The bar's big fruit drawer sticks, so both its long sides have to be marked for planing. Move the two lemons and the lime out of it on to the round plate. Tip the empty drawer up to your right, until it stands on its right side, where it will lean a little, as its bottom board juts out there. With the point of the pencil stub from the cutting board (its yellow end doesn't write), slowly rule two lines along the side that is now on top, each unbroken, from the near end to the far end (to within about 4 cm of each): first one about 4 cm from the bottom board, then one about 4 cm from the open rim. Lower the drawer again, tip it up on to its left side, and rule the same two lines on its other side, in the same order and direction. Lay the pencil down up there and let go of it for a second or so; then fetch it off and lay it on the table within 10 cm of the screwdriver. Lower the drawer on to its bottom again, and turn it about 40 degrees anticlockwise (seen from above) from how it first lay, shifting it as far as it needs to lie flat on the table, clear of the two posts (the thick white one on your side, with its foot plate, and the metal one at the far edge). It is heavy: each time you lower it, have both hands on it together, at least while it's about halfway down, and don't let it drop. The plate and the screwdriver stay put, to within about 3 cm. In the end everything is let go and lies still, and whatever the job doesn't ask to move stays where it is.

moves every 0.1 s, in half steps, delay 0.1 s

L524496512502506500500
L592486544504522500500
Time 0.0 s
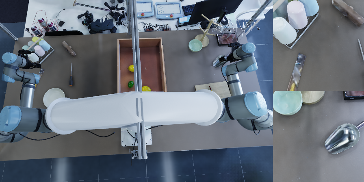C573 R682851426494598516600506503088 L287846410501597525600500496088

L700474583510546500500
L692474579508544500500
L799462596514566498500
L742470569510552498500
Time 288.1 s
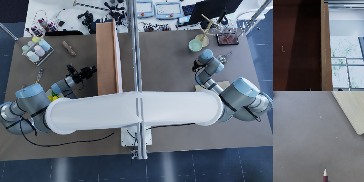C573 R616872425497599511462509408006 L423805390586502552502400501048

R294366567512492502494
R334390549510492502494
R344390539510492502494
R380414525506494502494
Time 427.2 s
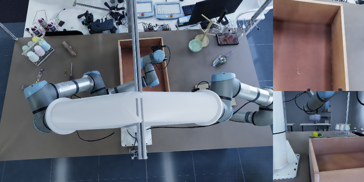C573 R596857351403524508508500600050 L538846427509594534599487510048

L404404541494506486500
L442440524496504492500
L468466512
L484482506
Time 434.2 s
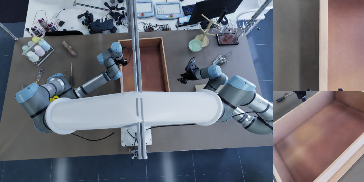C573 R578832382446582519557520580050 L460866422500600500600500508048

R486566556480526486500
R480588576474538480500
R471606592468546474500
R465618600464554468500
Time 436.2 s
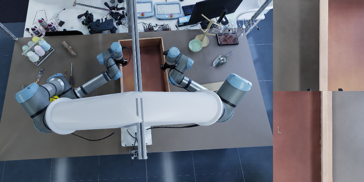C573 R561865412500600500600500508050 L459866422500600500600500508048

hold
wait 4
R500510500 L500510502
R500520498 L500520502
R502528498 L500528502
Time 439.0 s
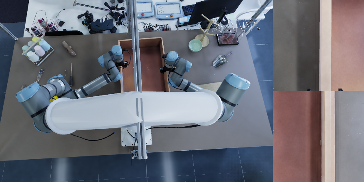C573 R561877411500600500600500508050 L459877422500600500600500508048

R502508500 L500510498
R502508500 L500510498
R502510500 L500510500
R502510500 L500512500
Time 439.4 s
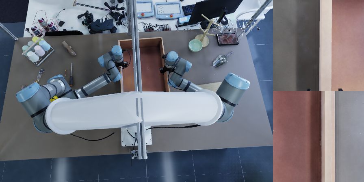C573 R561878411500600500600500508050 L459878422500600500600500508048

R500508500 L500510500
R500506500 L500508498
R500504500 L500506498
R502502500500500500460 L498504498500500500460
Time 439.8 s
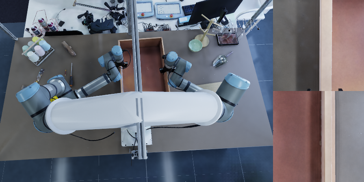C573 R561879411500600500600500508050 L459879422500600500600500508048

R502502500500500500460 L498504498500500500460
R502500500500500500460 L500504498500500500460
hold
R502500500498500500463 L500502500500500500465
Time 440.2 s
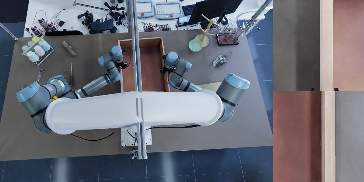C573 R561879411500600500600500508022 L459880422500600500600500508021

R500500500500500500478 L500500500500500500480
R498500500500500500490 L498498500500500502485
R498500500500500500490 L498498500500500502485
R500500500500500500490 L498498500500500502485
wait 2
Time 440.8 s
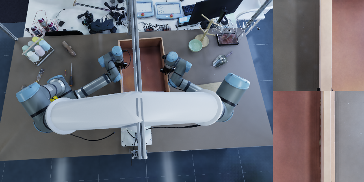C573 R561879411500600500600500508011 L459880422500600500600500508016

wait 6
R498498500 L498496502
R498496502 L500494504
R498492504 L500492506
R496490506 L500490508
R496488508 L502488510
R496486510 L502484512
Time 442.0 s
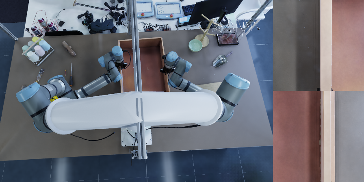C573 R561879411501600500600499508011 L459880422499600500600501508016

R496484510 L504482512
R496482512 L504478514
R496482512 L504478516
R496482512 L504476516
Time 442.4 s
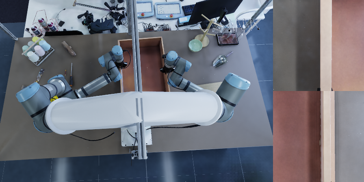C573 R561878412501600499600499508011 L459879422499600499600501508016

R496480512 L504476516
R496480512 L504476516
R496482510 L504478514
R496486508 L504482512
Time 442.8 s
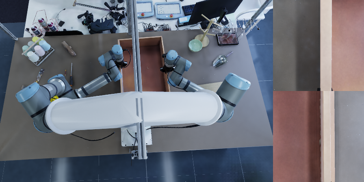C573 R561877413501600499600499508011 L459878423499600499600501508016

R496488508 L504484512
R496490506 L504486510
R496492506 L504488508
R496494504 L504490506
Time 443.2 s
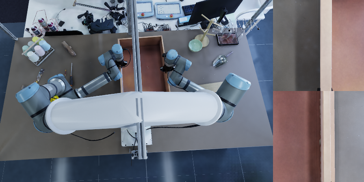C573 R561876413501600500600499508011 L459876424499600499600501508016

R498496502 L504494504
L504496500
hold
L504500498
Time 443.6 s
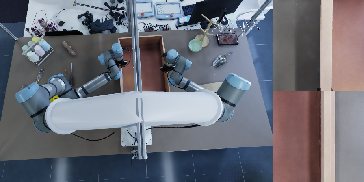C573 R561875414501600500600499508011 L459875425499600500600501508016

L504502496
L504502496
L504502496
L504502496
L504502496
L502502496
L504502496
R498502500 L502502494
R498502502498498502490 L502502492500498498490
R498502504498496502490 L502502490
R498502508498494502490 L502502488500494498490
R498502512500492500490 L500504484500492498490
R498502516500490500490 L500506480498490500490
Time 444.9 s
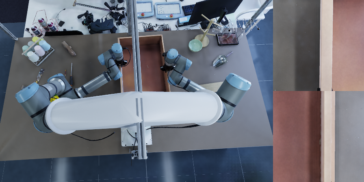C573 R561875415500600500600500509011 L459875425500600500600500509016

R498502520500488500490 L500506474498488500490
R498502524500486500490 L500508470498488500490
R498502528500486500490 L500508468498486500490
R498502528500486500490 L500508466500486500490
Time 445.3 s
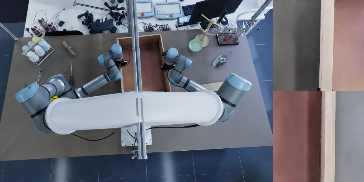C573 R561875417501600500599499514011 L459874423500600500599500514016

R498502530500484500490 L500508466500486500490
R496502530498484502490 L502506466500486500490
R496502530498484502490 L502506466498486500490
R496504530498484502490 L502506466498486500490
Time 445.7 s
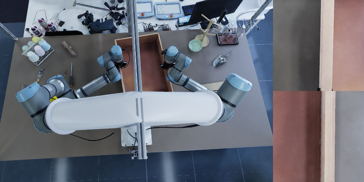C573 R561875421501600500598499520011 L459875421500600501598500520016

R494502530500484502490 L502508466498484500490
R494502530500484500490 L502508466498484500490
R494502530500484500490 L502508466500484500490
R492502530500484500490 L504508466500484500490
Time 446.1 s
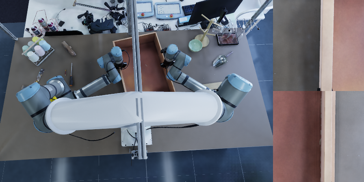C573 R561875425500600500597499526011 L459875418500600500596500527016

R492502530500484500490 L504506468500486500490
R492502528498484502490 L504506468500486500490
R492502528498484502490 L506506468498486500490
R490502528498484502490 L506506468498486500490
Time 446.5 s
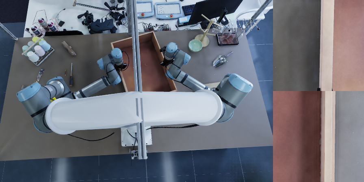C573 R561875429501600500594499533011 L459875414500600501594500534016

R490502530500484502490 L506506468498484500490
R488502530500484502490 L506506468498484500490
R488502530500484500490 L506506468500484500490
R488502530500484500490 L506506468500484500490
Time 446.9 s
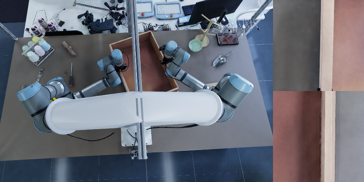C573 R560875432501600500592499538011 L460875412499600500592501539016

R488502528500484500490 L508506468500486500490
R488502528498484502490 L508506468500486498490
R486502528498484502490 L510506468500486498490
R486502528498484502490 L510506468500486498490
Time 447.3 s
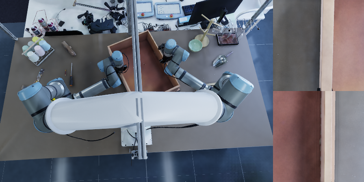C573 R559875436501600500589499545011 L461875409500600500589500546016

R486502528498484502490 L510506470500484500490
R486502528500484500490 L510506470498484500490
R484502528500484500490 L510506470498484500490
R484502528500484502490 L510506470498484500490
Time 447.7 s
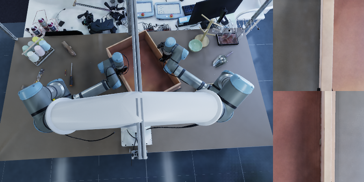C573 R558875440501600500586499551011 L462875406500600500586500551016

R482502528500484502490 L512506470500486500490
R482502528500484502490 L512504470500486500490
R482502526498484502490 L512504470500486500490
R482502526498484502490 L512504470500486500490
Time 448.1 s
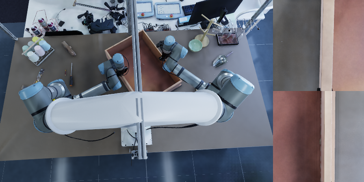C573 R557875443501600500583499555011 L463875404500600500583500556016

R482502526498484502490 L514506472500486500490
R480502526498482500490 L514506472500484500490
R480502524500484500490 L514506474500486500490
R480502522500484500490 L512506476500486500490
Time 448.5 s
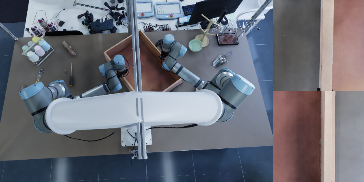C573 R556875447501600500579499561011 L464875401499600500578500562016

R482502518500488502490 L510504478500488500490
R484502516500488502490 L510504480500490498490
R484502512498490502490 L508504484500492498490
R486502508498492502490 L508504486
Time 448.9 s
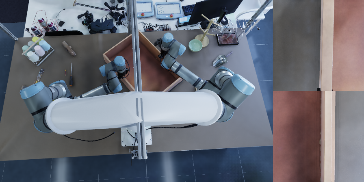C573 R555875450501600501576499565011 L465875399499600500576500566016

R488504502 L506506486
R490508498 L504510488
R492510494 L504512486
R492512492 L504514486
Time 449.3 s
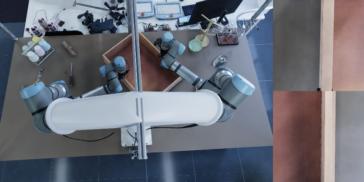C573 R554875451501600500575499567011 L466875398500600500574500567016

R492514490 L502516486
R494516488 L502516486
R494516488 L502512488
R496516488 L502512488
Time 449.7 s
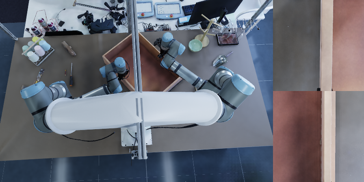C573 R554876450500600500574499567011 L466876397500600500574500567016

R496516488 L502512488
R496514488 L502512490
R498514488 L502512490
R498514488 L502512490
